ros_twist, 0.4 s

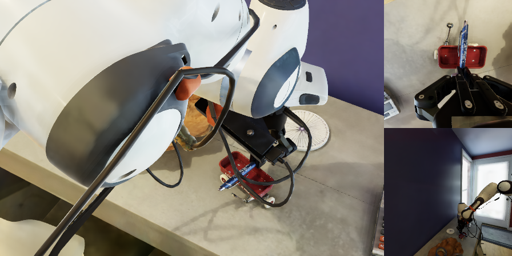R 620 19 60, 0 1 -100, 5 100 1, 11. Camera 72 -363 862, 48 47 -74, 70 -71 0

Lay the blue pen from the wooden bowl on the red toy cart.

twist: {linear: {x: -0.001, y: 0.000, z: -0.001}, angular: {x: -0.02, y: 0.00, z: 0.00}}
gripper: {position: 0.028}
